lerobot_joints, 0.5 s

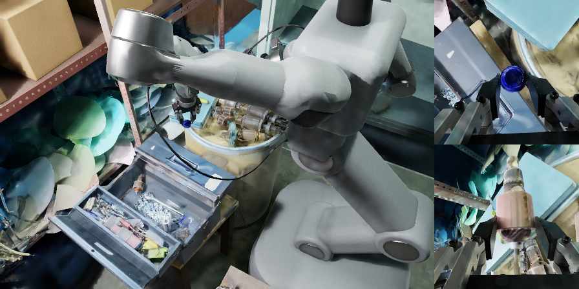R joints -95 68 27 136 81 -18 38, 401 -163 301, 80 23 -55, -30 -65 -70, 45. L joints -54 -57 107 -115 -133 30 -28, 410 85 281, 16 -14 -98, -63 -78 1, 29. Camera -82 755 1109, 32 -58 -75, -87 -49 0
{"right_j1.pos": -94.6, "right_j2.pos": 67.5, "right_j3.pos": 27.2, "right_j4.pos": 136.4, "right_j5.pos": 80.8, "right_j6.pos": -17.7, "right_j7.pos": 38.1, "right_grip.pos": 45, "left_j1.pos": -53.7, "left_j2.pos": -57.3, "left_j3.pos": 107.0, "left_j4.pos": -115.3, "left_j5.pos": -133.3, "left_j6.pos": 30.1, "left_j7.pos": -27.7, "left_grip.pos": 29}

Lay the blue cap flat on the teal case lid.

{"right_j1.pos": -93.7, "right_j2.pos": 69.8, "right_j3.pos": 26.2, "right_j4.pos": 134.8, "right_j5.pos": 82.7, "right_j6.pos": -18.1, "right_j7.pos": 32.9, "right_grip.pos": 0, "left_j1.pos": -53.1, "left_j2.pos": -70.0, "left_j3.pos": 104.6, "left_j4.pos": -105.1, "left_j5.pos": -141.5, "left_j6.pos": 29.9, "left_j7.pos": -26.4, "left_grip.pos": 0}
